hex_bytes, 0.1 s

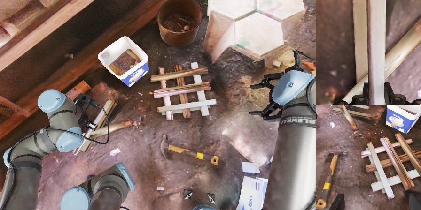R 273 596 182, -63 77 11, 16 0 99, 88. L -366 814 139, 2 100 -9, 88 -6 -46, 23. Camera 914, -6 96 28, 100 7 0

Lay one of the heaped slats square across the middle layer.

80080080080080080000087D8C573A7FB80B789FF7
